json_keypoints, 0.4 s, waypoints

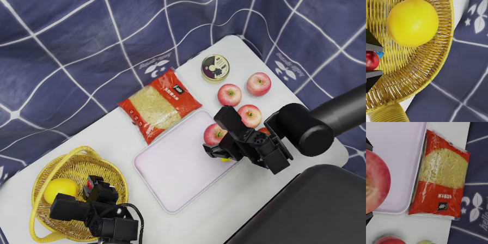R 273 -150 92, 60 15 -79, 25 -97 0, 79. L 374 217 74, 74 12 -67, 41 -86 30, 26. Camera 168 45 832, 25 -19 -95, -60 -80 0
{"right": {"points": [201.0, -168.2, 186.7, 260.8, -101.8, 92.3, 285.1, -198.1, 92.4]}, "left": {"points": [286.3, 202.9, 154.5, 384.0, 196.9, 81.3, 364.9, 236.8, 67.3]}}

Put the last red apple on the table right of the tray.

{"right": {"points": [195.4, -209.3, 212.3, 257.9, -152.9, 117.9, 277.3, -230.6, 118.3]}, "left": {"points": [312.8, 207.0, 127.3, 407.0, 208.1, 51.5, 394.7, 233.9, 42.5]}}
